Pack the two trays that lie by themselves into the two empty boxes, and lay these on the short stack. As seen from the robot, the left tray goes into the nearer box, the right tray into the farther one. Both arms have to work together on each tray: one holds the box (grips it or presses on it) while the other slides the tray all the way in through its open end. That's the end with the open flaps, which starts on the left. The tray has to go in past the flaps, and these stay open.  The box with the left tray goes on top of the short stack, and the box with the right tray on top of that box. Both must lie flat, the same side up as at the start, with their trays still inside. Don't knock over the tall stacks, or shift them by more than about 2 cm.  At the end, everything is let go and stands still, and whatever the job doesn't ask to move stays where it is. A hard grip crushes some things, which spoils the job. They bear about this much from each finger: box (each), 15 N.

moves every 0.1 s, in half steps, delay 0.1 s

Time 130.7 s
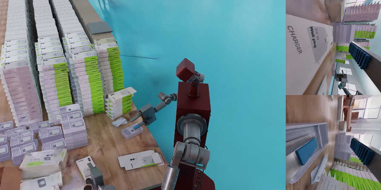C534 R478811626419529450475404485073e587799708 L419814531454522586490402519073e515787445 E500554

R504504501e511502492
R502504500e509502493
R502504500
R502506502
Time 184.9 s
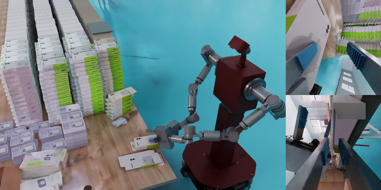C534 R523821597427500432500600500021e590784699 L504811601426537556471407523063e625771554 E500554

R494500498
R494498498
R494498498
R494500498
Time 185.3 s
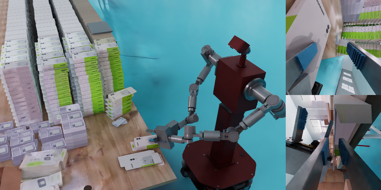C534 R521821597427499432500600500021e592784698 L504811601426537556471407523063e625771554 E500554

R494500498
R494500498
R494498498
R496498499
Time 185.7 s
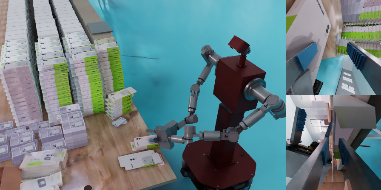C534 R520821597427500432500600500021e594783697 L504811601426537556471407523063e625771554 E500554

R496500500
R496500500
hold
hold
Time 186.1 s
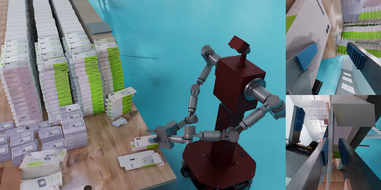C534 R520822596428500431500600500021e594783696 L504811601426537556471407523063e625771554 E500554

R500498500500502500492
R504496500500502500492
R504496500500500500490e480500507
R500500500500500500491e483500506
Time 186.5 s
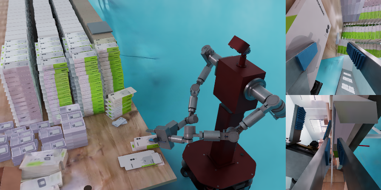C534 R520821596427500431500600500010e594783696 L504811601426537556471407523063e625771554 E500554

hold
Re486504508
Re483504511
Re483504511
